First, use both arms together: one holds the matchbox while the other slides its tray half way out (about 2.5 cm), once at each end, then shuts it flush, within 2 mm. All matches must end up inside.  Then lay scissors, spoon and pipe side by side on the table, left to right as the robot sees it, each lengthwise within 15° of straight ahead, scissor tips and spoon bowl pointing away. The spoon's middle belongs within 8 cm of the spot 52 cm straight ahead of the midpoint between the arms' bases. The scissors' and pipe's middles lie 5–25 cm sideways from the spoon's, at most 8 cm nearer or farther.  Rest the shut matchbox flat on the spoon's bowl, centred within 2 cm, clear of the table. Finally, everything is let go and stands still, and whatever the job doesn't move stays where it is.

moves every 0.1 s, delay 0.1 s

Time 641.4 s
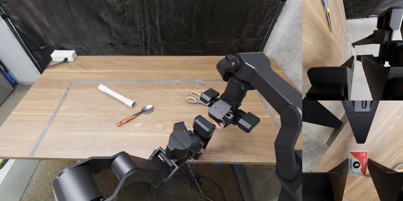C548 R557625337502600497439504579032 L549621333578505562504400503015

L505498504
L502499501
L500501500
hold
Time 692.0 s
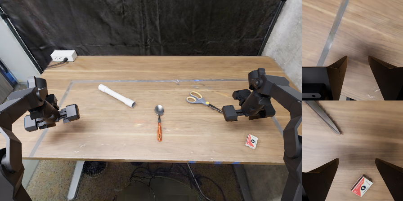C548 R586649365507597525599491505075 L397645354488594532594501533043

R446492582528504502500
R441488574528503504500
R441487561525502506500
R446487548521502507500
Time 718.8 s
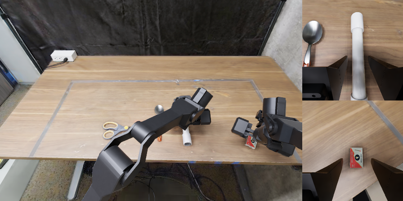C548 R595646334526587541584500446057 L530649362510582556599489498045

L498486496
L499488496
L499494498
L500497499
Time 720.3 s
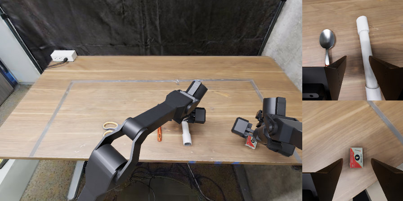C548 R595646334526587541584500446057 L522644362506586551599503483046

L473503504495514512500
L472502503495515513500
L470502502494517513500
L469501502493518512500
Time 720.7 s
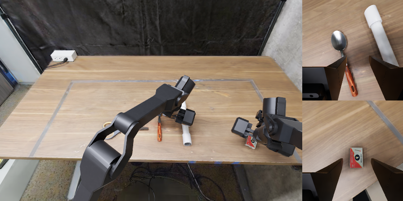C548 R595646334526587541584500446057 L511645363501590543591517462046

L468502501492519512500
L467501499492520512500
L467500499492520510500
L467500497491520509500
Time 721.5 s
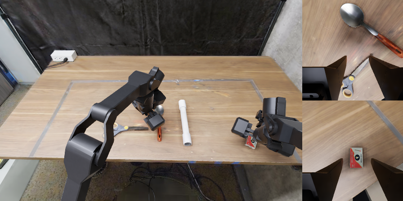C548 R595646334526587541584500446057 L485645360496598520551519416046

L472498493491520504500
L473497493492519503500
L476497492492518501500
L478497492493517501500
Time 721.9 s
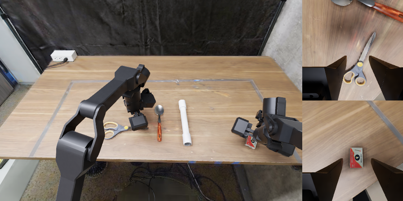C548 R595646334526587541584500446057 L475644356497600509526509404046

L480497492493515501500
L483497492494514500500
L485497493495512499500
L488499495496510499500
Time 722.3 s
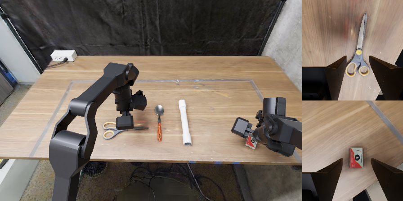C548 R595646334526587541584500446057 L468643353499600501507501400046

L490498496496508499500
L494498496497506499500
L496499497498504500500
hold
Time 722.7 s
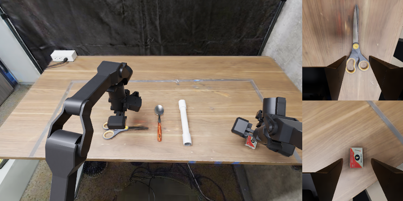C548 R595646334526587541584500446057 L464642351500600496499496400046

hold
hold
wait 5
L502506501
L503512502
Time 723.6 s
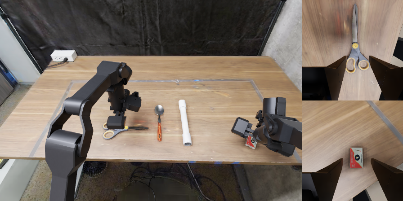C548 R595646334526587541584500446057 L465642351500600496498496400046

L502511500
L501511500
L502513501
L502510500
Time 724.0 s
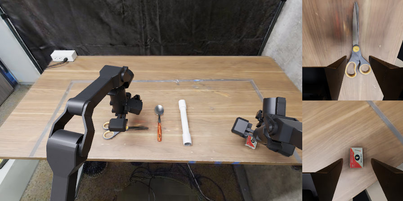C548 R595646334526587541584500446057 L465647352500600496498496400046

L502510500
L502512500
L501510500
L501509500
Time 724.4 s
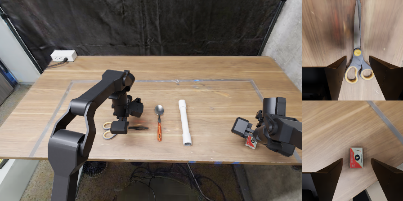C548 R595646334526587541584500446057 L466652352500600496498496400046

L500510500
L501508500
L501508499
L500507500
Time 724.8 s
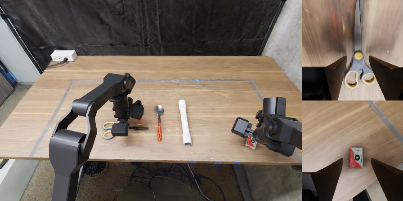C548 R595646334526587541584500446057 L466655352500600496498496400046

L500508500
L500504499
L500502499
hold
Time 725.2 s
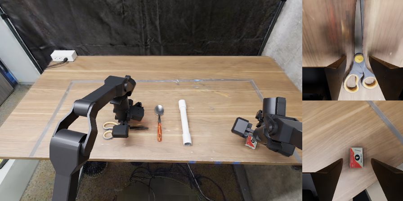C548 R595646334526587541584500446057 L466657351500600496498496400046

L500500500500499500492
L500500500500499500492
L500500500500499500485
L500499500500500500485
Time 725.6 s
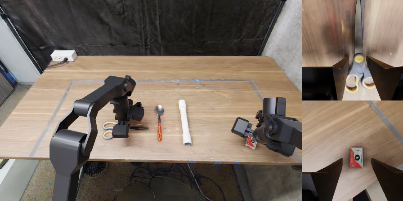C548 R595646334526587541584500446057 L466657351500600496498496400033

L500500499500500499485
L500499500501500499486
L500500499500500500492
L500500500500500500487
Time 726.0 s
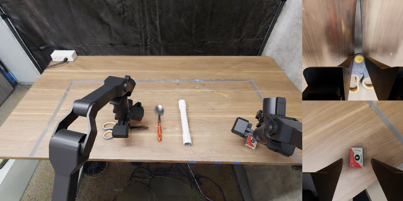C548 R595646334526587541584500446057 L466657352500600497499497400020

L500499500500500500492
L500500500500500500492
L500494499500500500492
L500487500
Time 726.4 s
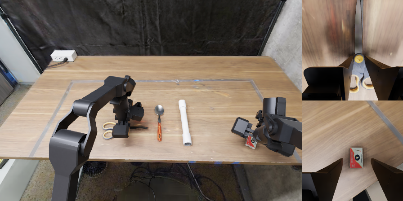C548 R595646334526587541584500446057 L466657352500600497499497400020

L500485499
L500483500
L500489500
L500495500500476500490
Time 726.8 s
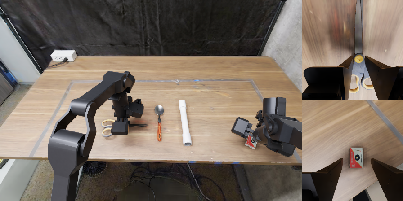C548 R595646334526587541584500446057 L466651352500600497499497400020

L500500499499453500490
L500499500500440500490
L500500500500441500490
L500500499500441500490
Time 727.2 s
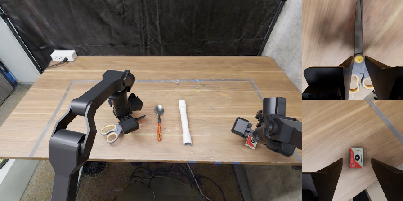C548 R595646334526587541584500446057 L466651353500600497556498417020

L500499499500441500490
L500500500500441500490
L500500500500441500490
L499499499500465500490
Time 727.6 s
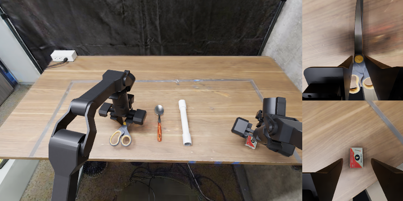C548 R595646334526587541584500446057 L465651354499600497600501494020

L499500499500488500490
hold
hold
hold
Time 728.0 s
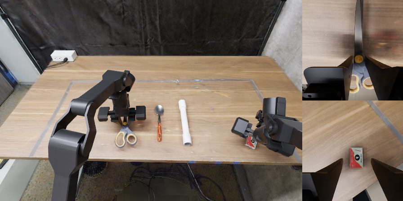C548 R595646334526587541584500446057 L465651354498600497600502505020

L504503503
L507507506500501500490
L507506505
L506506504500502500490
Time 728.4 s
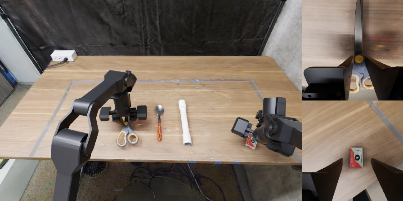C548 R595646334526587541584500446057 L467653355499600497600502504020

L506506505
L506508505
L504508503
L502508501
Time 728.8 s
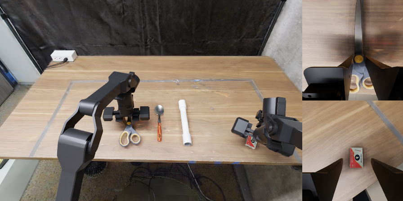C548 R595646334526587541584500446057 L469656357498600497600502502020

L501505500
L500502500
hold
L500501500500501500518
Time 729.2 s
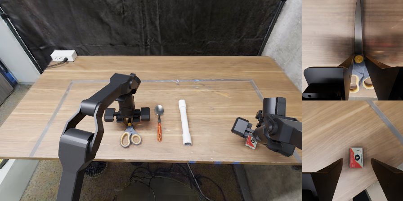C548 R595646334526587541584500446057 L469657357498600497600502502020

L500500500500501500518
L500501500500500500514
hold
hold
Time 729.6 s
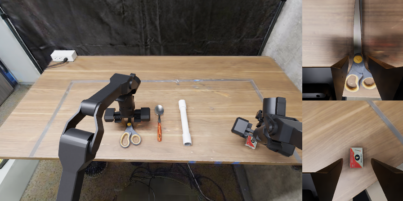C548 R595646334526587541584500446057 L469657357498600497600502502037

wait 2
L500494500
L500487500
L500485501
L500485500500500500509
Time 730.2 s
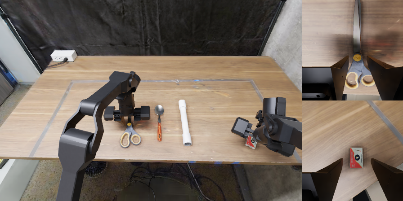C548 R595646334526587541584500446057 L469654357498600497600502502037

L500484500500500500509
L500491500
L500498500
hold
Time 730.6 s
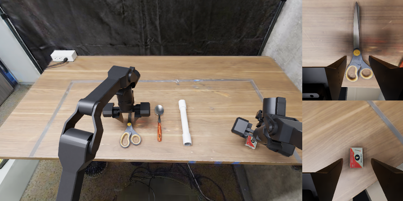C548 R595646334526587541584500446057 L469649357499600498600502502045

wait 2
L492496498
L468486492
L445477481
L434473471
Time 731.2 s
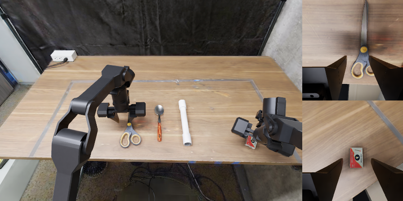C548 R595646334526587541584500446057 L462646355499600497600501503045

L442477469
L461486475
L485495488
L498499498
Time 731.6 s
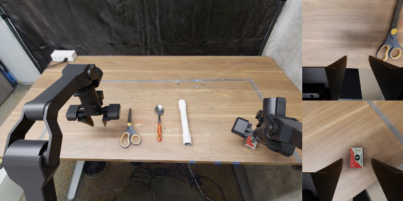C548 R595646334526587541584500446057 L441638344499600497600501503045

hold
hold
hold
hold
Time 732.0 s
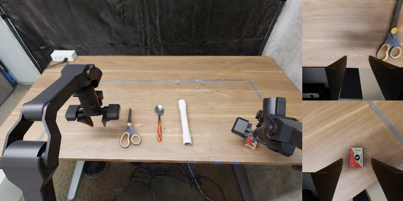C548 R595646334526587541584500446057 L442638345499600498600501502045

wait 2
R502505502
R502511504
R502514503
R503513503
R502508502
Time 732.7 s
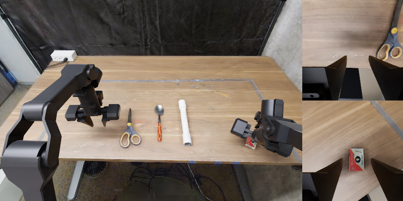C548 R596651335527587541584500446057 L442638345499600498600501502045

R502507502
R502509501
R501507501
R501506501
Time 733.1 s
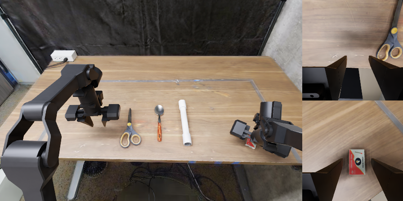C548 R597653336527587541584500446057 L442638345499600498600501502045

R501507501
R501506501
R500503501
R499502500
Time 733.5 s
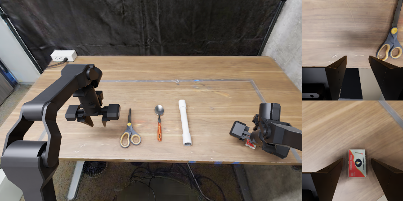C548 R597655336527587541584500446057 L442638345499600498600501502045

R500501500500501500495
R500501499500501500495
R500500500500500500490
R500501499500500501490
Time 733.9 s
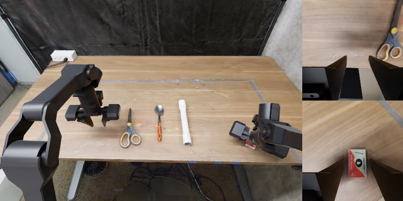C548 R597656336527587541584500446046 L442638345499600498600501502045

R500500500500500500490
R500500500500500500490
R501500500500500500490
R500500500500500500490
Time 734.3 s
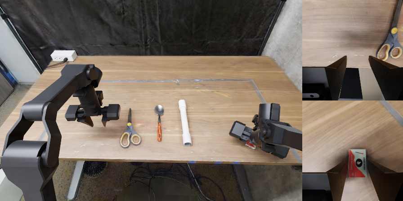C548 R597656336526587541584500446035 L442638345499600498600501502045

R500500500500500500490
R500500500500500500490
R500500500500500500495
R500500500500500500495
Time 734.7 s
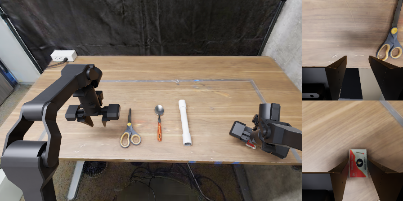C548 R597655336526587541584500446032 L442638345499600498600501502045

R499494498500500500495
R498488497500500500505
R498485496
R498485497
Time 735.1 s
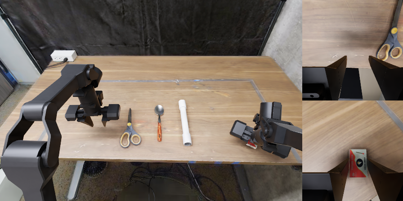C548 R596652335526587541584500446032 L442638345499600498600501502045

R499490497
R499495499
R500498500
hold
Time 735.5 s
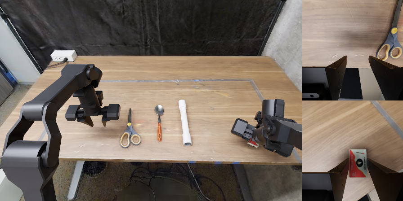C548 R596649335526587541584500446032 L442638345499600498600501502045

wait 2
R498499503
R492497511500498500500
R484495522500496500500
R475492532500493500500
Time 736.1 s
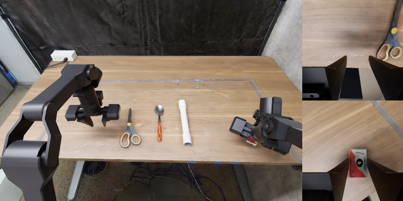C548 R594648338526587542585500447032 L442638345499600498600501502045

R465490540500491500500
R456490545500490500500
R446491547500489500500
R436492546500488500500
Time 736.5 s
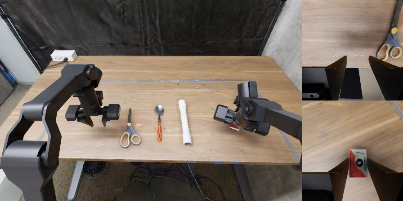C548 R576645356519587545592500460032 L442638345499600498600501502045

R427492543500487500500
R421494537500487500500
R418496529500487500500
R418499521500487500500
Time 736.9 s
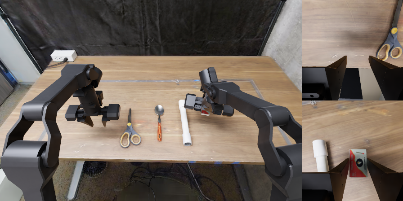C548 R545643371511587548598500478032 L442638345499600498600501502045

R420500514499488500500
R424500508500489500500
R434501501500491500500
R445502497500492500500
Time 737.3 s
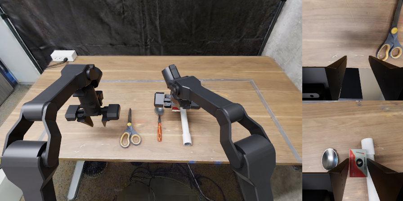C548 R514644375503587549600500494032 L442638345499600498600501502045

R460502497500494500500
R477501498500497500500
R491501499
hold
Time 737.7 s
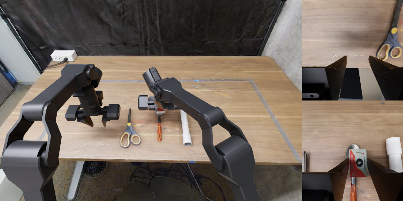C548 R503644374501587549600500499032 L442638345499600498600501502045

hold
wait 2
R499506503
R498510507
R498512509
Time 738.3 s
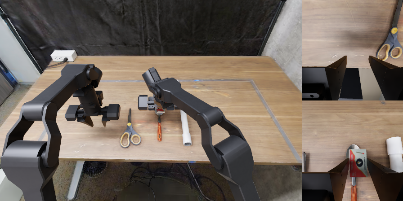C548 R503646375501588548600500499032 L442638345499600498600501502045

R498510509
R499506506
R499506505
R498507506
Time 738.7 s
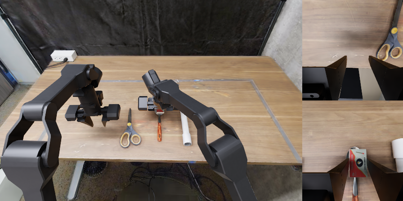C548 R503650378501588548600500498032 L442638345499600498600501502045

R498506505
R499505503
R499506502
R499504501
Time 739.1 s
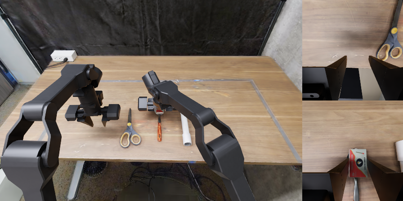C548 R503652379501587549600500498032 L442638345499600498600501502045

R500502501
R500501500500500500518
R499500500500500500518
R499501499500500500511
